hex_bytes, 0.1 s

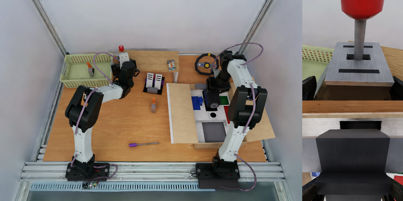R 322 848 547, -12 99 0, 99 12 0, 60. L -158 793 706, -24 24 94, 97 0 24, 83. Camera 961, 0 86 50, 100 0 0

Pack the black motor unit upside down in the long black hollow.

80080080080080080083E80080080080080080017E
